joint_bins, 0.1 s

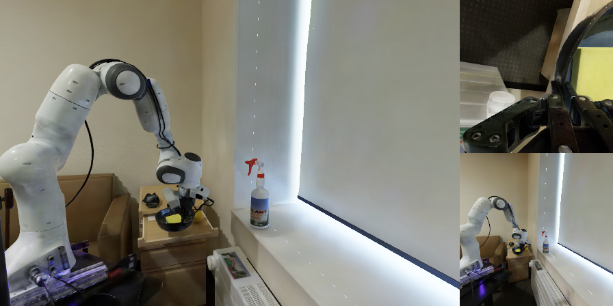R joints -44 28 24 -135 31 163 -23, 501 -132 16, 20 31 -93, 47 80 37, 9. Camera -380 -805 479, 89 44 -13, 45 -89 1

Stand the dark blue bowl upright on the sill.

128 128 128 128 128 128 128 0
